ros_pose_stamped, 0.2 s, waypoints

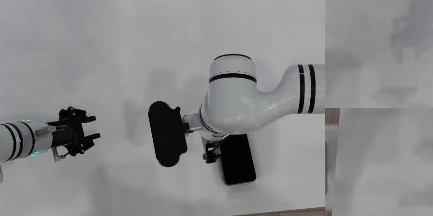R 287 -98 135, 0 0 -100, 100 -1 0, 56. L 349 121 137, 22 -49 -84, 98 10 20, 29. Camera 150 12 924, 26 -5 -96, -17 -98 0
right_pose: {position: {x: 0.2867, y: -0.0978, z: 0.1355}, orientation: {x: -0.709, y: -0.705, z: -0.001, w: 0.000}}
right_gripper: {position: 0.0558}
left_pose: {position: {x: 0.3489, y: 0.1205, z: 0.1371}, orientation: {x: 0.664, y: 0.694, z: -0.105, w: 0.258}}
left_gripper: {position: 0.0287}

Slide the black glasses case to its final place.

finished: true
